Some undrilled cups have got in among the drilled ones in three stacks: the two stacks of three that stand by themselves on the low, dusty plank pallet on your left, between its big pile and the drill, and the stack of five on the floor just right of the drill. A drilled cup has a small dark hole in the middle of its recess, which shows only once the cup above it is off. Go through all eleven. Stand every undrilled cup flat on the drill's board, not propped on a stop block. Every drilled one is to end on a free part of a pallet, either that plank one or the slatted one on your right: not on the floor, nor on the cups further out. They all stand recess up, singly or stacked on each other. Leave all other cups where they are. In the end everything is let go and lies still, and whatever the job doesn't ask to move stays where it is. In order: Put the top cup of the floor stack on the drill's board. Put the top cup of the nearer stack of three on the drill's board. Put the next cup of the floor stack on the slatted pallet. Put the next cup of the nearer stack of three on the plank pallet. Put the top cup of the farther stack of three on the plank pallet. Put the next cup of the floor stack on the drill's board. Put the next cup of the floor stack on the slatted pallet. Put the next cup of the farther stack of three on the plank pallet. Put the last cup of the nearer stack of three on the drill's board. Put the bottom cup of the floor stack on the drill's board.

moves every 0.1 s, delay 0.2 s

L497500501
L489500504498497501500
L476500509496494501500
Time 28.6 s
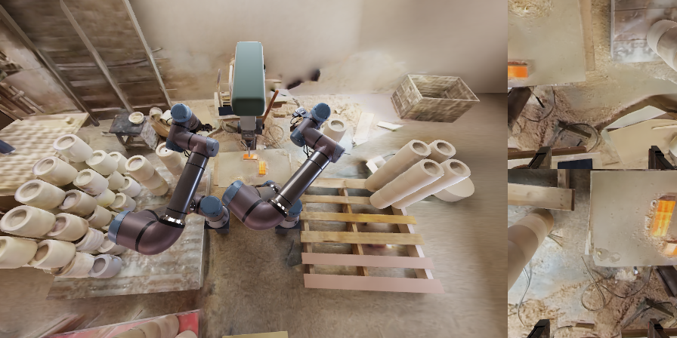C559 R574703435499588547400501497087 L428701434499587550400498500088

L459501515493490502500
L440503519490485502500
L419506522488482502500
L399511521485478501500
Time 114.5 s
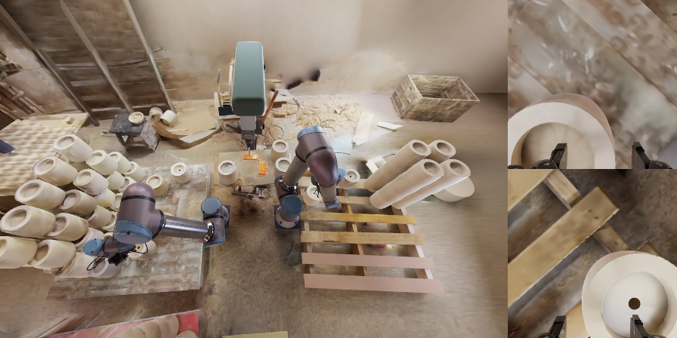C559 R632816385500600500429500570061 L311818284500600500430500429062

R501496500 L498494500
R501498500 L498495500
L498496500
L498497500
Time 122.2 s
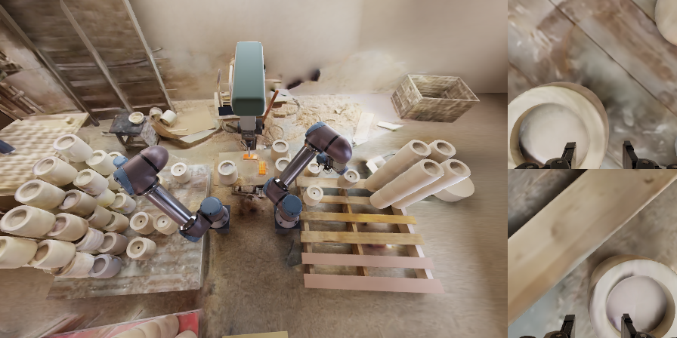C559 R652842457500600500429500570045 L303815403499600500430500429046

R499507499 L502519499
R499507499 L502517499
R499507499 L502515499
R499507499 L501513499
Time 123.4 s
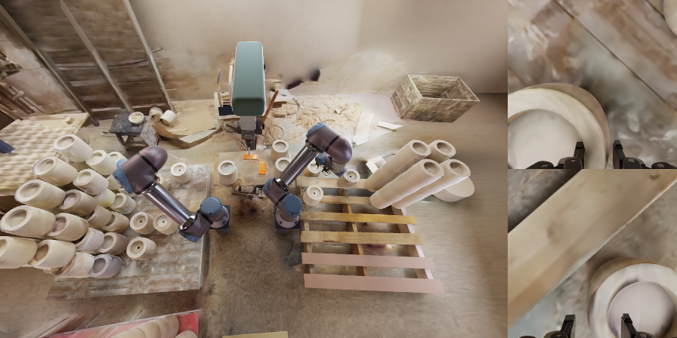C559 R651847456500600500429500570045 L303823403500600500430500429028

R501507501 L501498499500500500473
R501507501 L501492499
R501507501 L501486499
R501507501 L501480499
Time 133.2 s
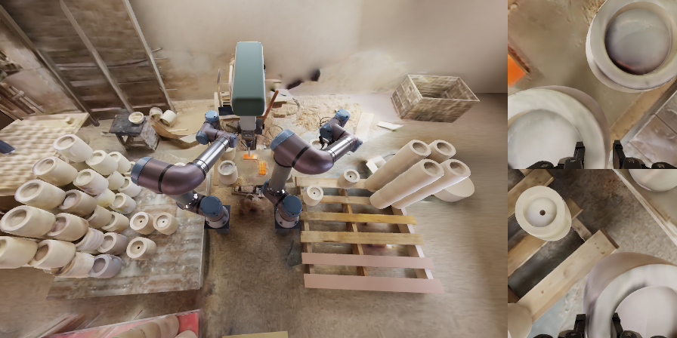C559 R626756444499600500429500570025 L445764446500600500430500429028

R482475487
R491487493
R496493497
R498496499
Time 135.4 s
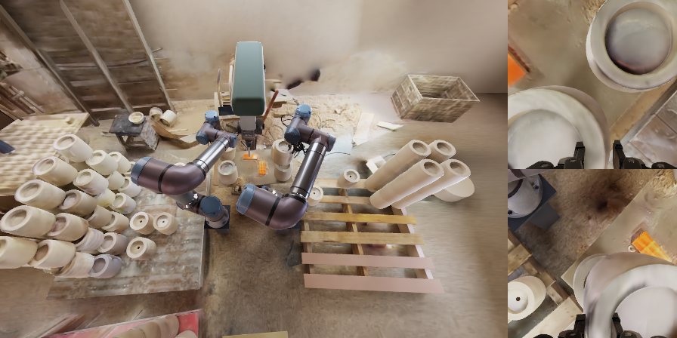C559 R558730416500600500429500570025 L445764446500600500430500429028

R455501449
R474502468
R486503483
R494502491
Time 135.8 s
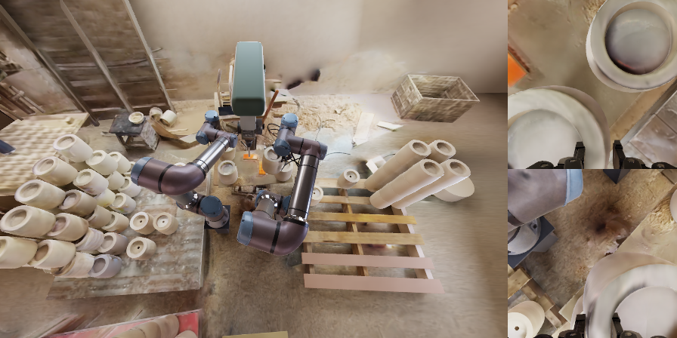C559 R543729401500600500429500570025 L445764446500600500430500429028

R497502496
R499502498
R499502499
hold
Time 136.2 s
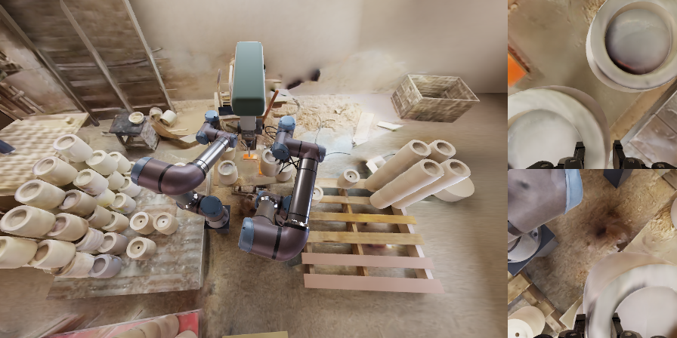C559 R541730399500600500429500570025 L445764446500600500430500429028

hold
hold
hold
R497503503
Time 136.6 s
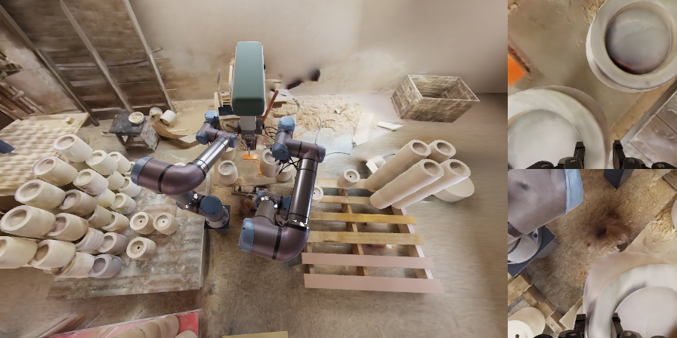C559 R541730399500600500429500570025 L445764446500600500430500429028

R486513508
R469527512
R448543514
R428557510
R414567502
R409570491
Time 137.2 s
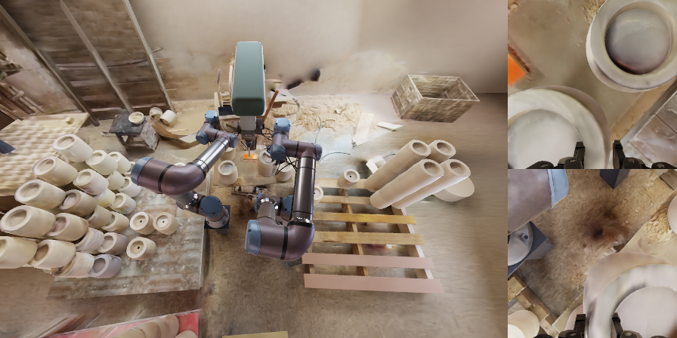C559 R533737402500600500429500570025 L445764446500600500430500429028

R415565482
R432552479
R454535482
R473521488
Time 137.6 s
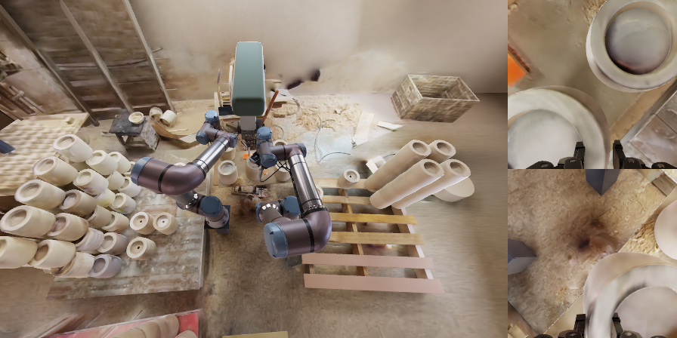C559 R512753400500600500429500570025 L445764446500600500430500429028

R486511493
R494505497
R497502499
hold
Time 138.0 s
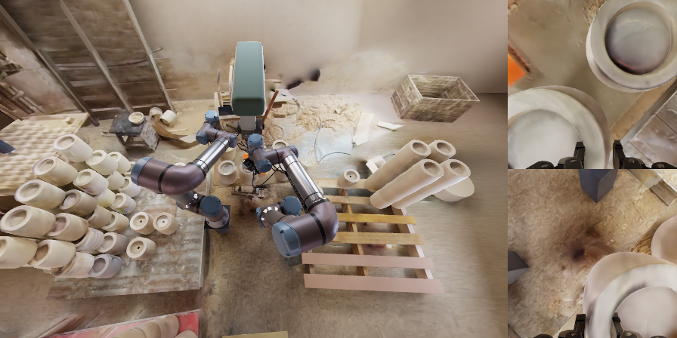C559 R506758397500600500429500570025 L445764446500600500430500429028

hold
hold
hold
hold
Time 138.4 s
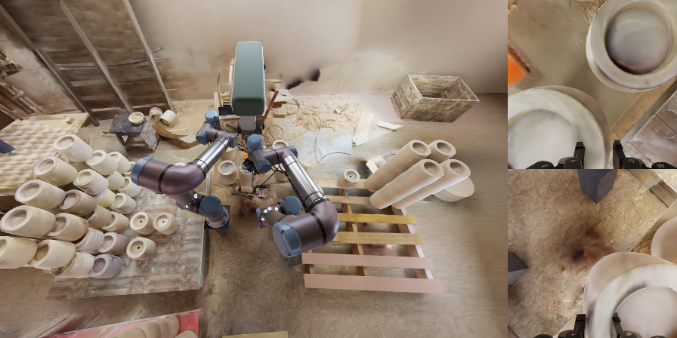C559 R505759398500600500429500570025 L445764446500600500430500429028

R501502505 L502502499
R502504510 L503505498
R502506514 L505507498
R503508517 L506509498
R503509518 L506510498
R502510519 L506511499
R502512518 L504512499
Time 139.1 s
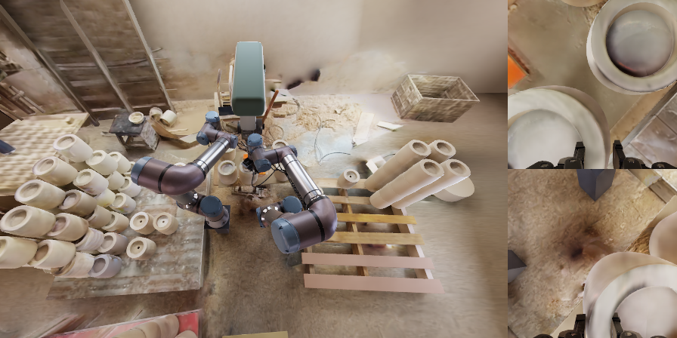C559 R506760401500600500429500570025 L446765446500600500430500429028

R502513518 L503512499
R502515515 L502512500
R502517513 L502513500
R502518509 L501513500
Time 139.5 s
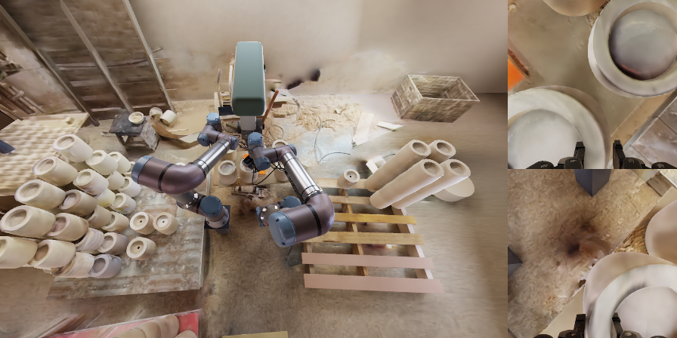C559 R506763405500600500429500570025 L447768446500600500430500429028

R501520506 L501513500
R501521504 L501513500
R501522502 L501513500
R501520501 L500513500
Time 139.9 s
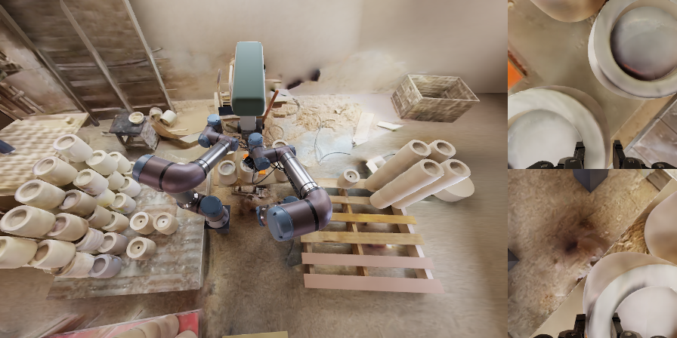C559 R506767407500600500429500570025 L447770446500600500430500429028

R501517500 L500513500
R501513500 L500512500
R500510500 L500510500
R500507500500500500518 L500507500499501500517
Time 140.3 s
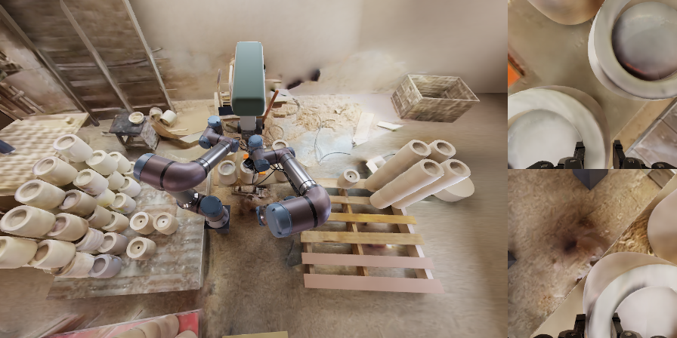C559 R506772407500600500429500570025 L447773446500600500430500429028

R500505500500500500518 L500505500499501500517
R500503500500500500527 L500503500499501500526
R500501500500501500527 L500502500500500500526
R501495499500501500530 L500496500500500500535
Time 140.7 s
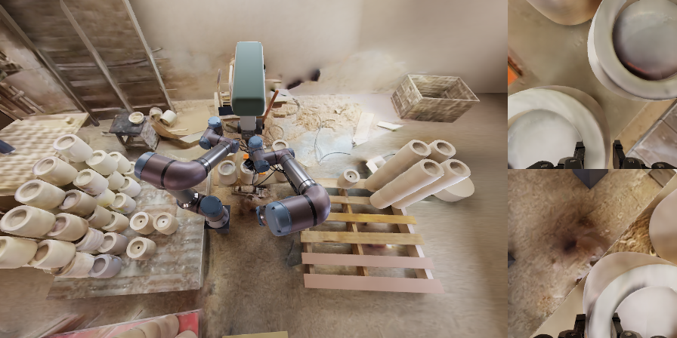C559 R506773408499600500429499570031 L447775446500600500429500429028

R501490499499500500517 L500491500500500500520
R501484499499500500510 L500485500500500500514
R500479500500500500508 L500479500500500500508
R500477500 L500477499500500500505
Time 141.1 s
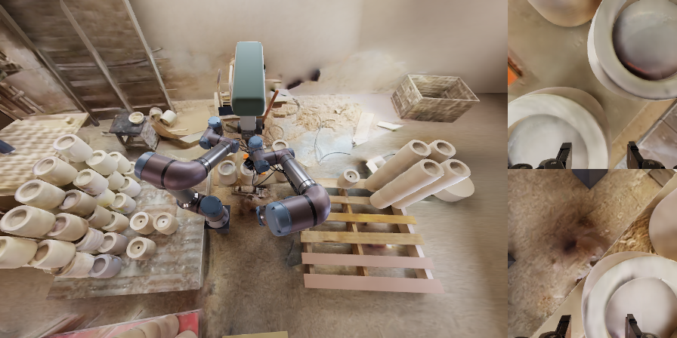C559 R507772407500600500429500571060 L447774446500600500429500429057

R500475500 L500475499
R500475500500500500526 L500475499500500500526
R500474500500500500527 L500475500500500500526
R500474500500500500527 L500475500500500500527
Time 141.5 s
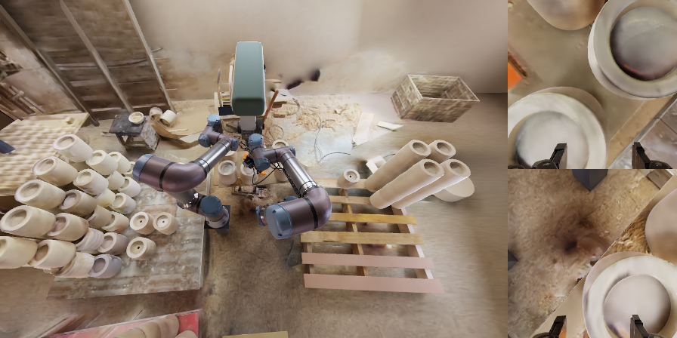C559 R507767407499600500429500571061 L447768446500600500429500429062

R500474500500500500526 L500474500500500500526
R500474500500500500512 L500474500500500500518
R500474500 L500474500
R500480500 L500480500
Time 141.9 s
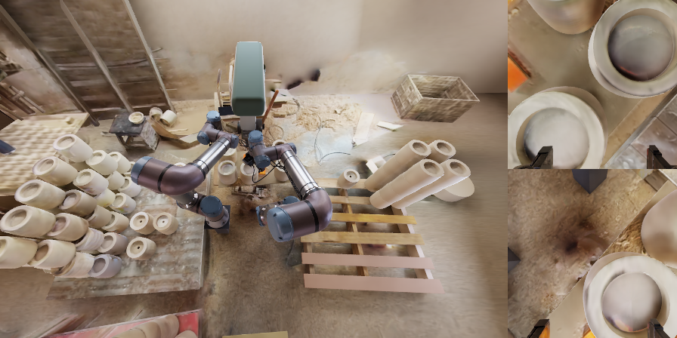C559 R506761407499600500429500571087 L447762446500600500429499429088

R500486499 L500486499
R500492499 L500492499
R500496499 L500496499
R500498500 L500498500
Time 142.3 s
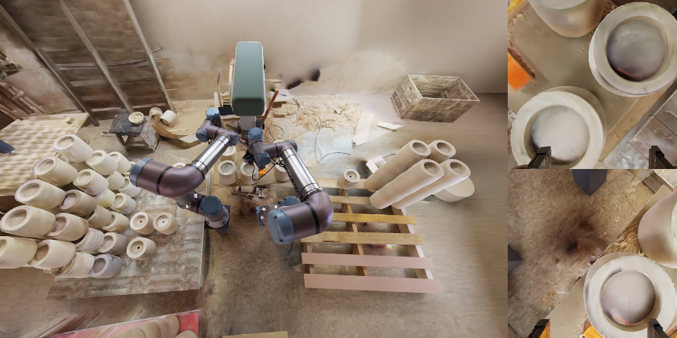C559 R506756407500600500429500571087 L447758446499600500429499429088

hold
hold
hold
hold
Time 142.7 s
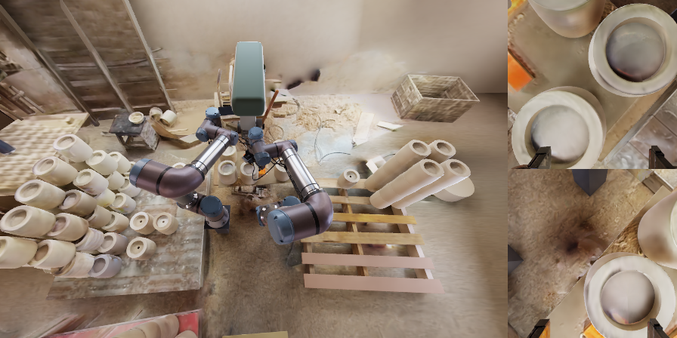C559 R506756407500600500429500571087 L447758446500600500429499429088

hold
hold
hold
hold
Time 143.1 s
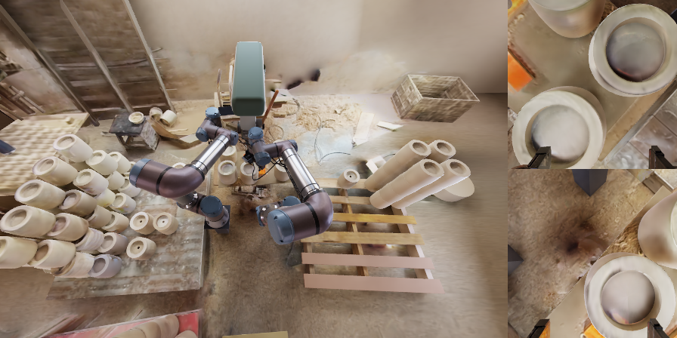C559 R507756407500600500429500571087 L447757446500600500429500429088

hold
hold
hold
hold
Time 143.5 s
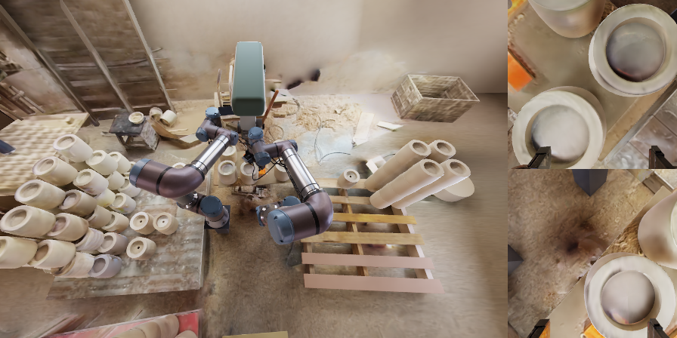C559 R507756407500600500429500571087 L447757446500600500429500429088

hold
hold
hold
